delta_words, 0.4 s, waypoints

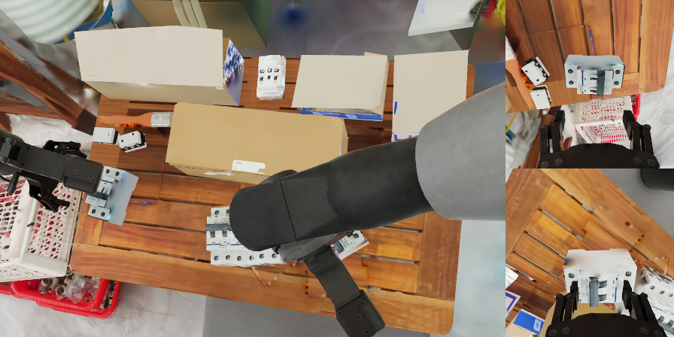R -103 767 93, 0 100 1, -87 0 -50, 52. L -506 737 203, 0 100 0, -30 0 -95, 72. Camera 866, -26 93 25, 96 27 0

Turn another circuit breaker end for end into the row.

R left 3 away 7 ccw 17 close 41 L right 0 open 1
